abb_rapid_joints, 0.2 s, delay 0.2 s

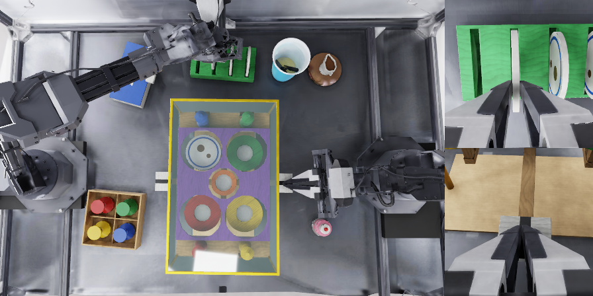R joints 6 -25 74 9 -21 -7, -22 -157 133, -6 88 -47, 100 7 -1, 0. L joints 30 31 -19 15 67 -59, 314 24 116, 28 -4 -96, -9 -100 2, 6. Camera -2 -7 865, 9 1 -100, 0 -100 -1
T_ROB_R: MoveAbsJ [5.7,-25.1,74.3,8.6,-21.4,-6.7], vmax, fine, tool0;
T_ROB_R: g_MoveTo 0.0;
T_ROB_L: MoveAbsJ [29.6,31.5,-18.8,14.6,66.7,-59.2], vmax, fine, tool0;
T_ROB_L: g_MoveTo 5.5;

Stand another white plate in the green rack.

T_ROB_L: MoveAbsJ [29.5,34.0,-18.5,14.5,65.4,-59.5], vmax, fine, tool0;
T_ROB_L: g_MoveTo 0.0;
